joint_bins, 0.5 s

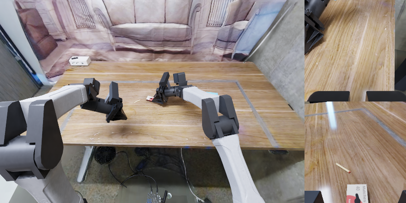R joints 15 155 126 -9 -53 -30, 580 29 17, 25 90 -37, 96 -28 -3, 30. L joints 4 107 77 -47 54 75, 380 167 97, 19 -79 -58, -97 -22 -1, 0. Camera -14 25 626, 69 2 -73, 2 -100 -1

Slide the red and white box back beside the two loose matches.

128 129 128 129 128 128 0 128 128 128 128 128 128 0
